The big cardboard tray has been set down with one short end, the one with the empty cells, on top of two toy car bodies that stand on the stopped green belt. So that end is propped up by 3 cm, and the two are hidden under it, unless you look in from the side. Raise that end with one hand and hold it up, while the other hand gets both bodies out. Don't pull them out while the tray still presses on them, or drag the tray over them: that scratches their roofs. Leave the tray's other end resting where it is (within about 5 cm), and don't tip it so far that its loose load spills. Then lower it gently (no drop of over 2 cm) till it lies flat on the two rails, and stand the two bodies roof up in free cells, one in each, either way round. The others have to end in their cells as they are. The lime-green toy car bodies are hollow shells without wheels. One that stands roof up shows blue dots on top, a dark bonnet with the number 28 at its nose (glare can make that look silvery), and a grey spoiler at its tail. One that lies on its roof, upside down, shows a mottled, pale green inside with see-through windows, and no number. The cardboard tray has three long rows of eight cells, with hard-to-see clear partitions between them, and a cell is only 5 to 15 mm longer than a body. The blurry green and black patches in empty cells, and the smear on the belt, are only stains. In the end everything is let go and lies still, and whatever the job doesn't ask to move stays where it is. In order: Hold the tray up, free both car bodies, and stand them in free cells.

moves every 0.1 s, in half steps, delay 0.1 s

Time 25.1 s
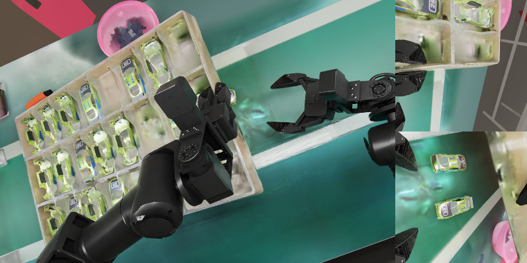C581 R527665285424564510513500599093e597610196 L496635292503567574591467526008e429611193

R429520442498484510490
R417522432500480510490
R414526427500480510485
R415524430500480512489
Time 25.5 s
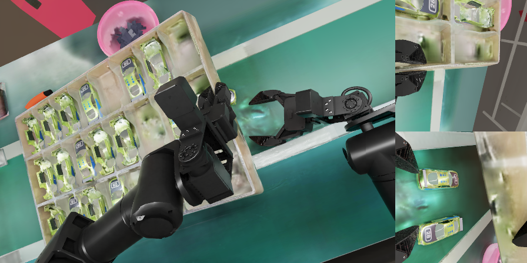C581 R513669274420559500500500600085e594612195 L496635292503567574591467526008e429611193

R431520443498484510490
R447514458499488506494
R471506480499494504500
R489500496
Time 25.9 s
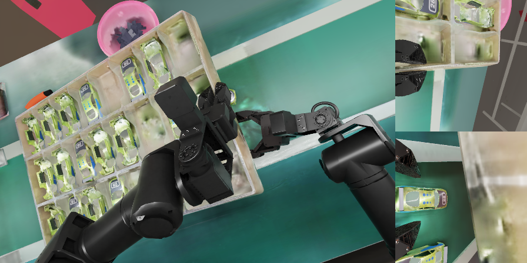C581 R500672263417555491489500599073e590614194 L496635292503567574591467526008e429611193

hold
hold
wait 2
R480506498
R464512497
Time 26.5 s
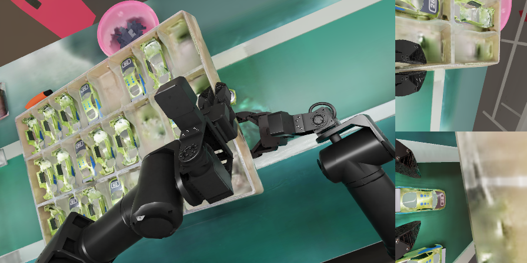C581 R499673263417554491489500599073e589615194 L496635292503567574591467526008e429611193

R462522497
R468526498
R478530498500500500493
R484530499502500500493
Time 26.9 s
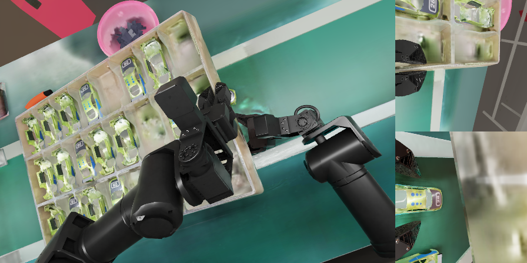C581 R492677263416554491489500599072e585616195 L496635292503567574591467526008e429611193

R494520501500500498464
R498506500500500500467
R498498500500500500476
R500500500500500500486
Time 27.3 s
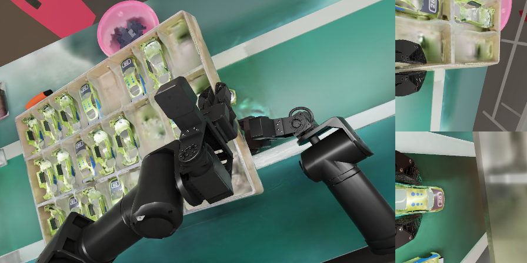C581 R491680263417554491489500599051e583617196 L496635292503567574591467526008e429611193

R500500500500500500485
R500500500500500500485
R519482508
R536464513500504500490
R573474536502514500490
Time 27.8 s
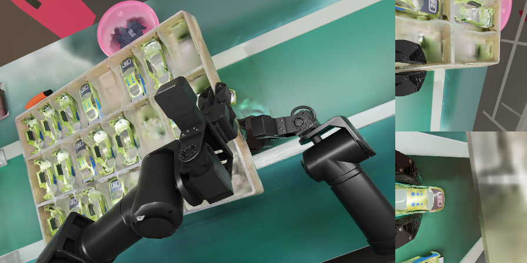C581 R494677264417554492490500600051e586616196 L496635292503567574591467526008e429611193

R599492549502518500490
R619504559500522498490
R621502561498524498490
R606506552498522498490
